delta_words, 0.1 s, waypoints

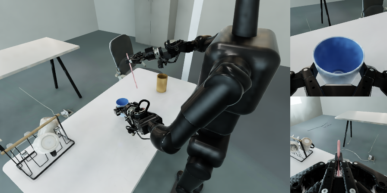R -100 397 846, -95 32 -1, 1 5 100, 6. L -139 642 732, -45 42 79, 87 0 50, 75. Camera 736, 0 61 79, 100 0 0

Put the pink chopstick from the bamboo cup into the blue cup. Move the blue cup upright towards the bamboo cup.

R left 21 up 2 near 37 tipaway 0 close 6 L right 8 down 11 away 14 cw 1 close 41
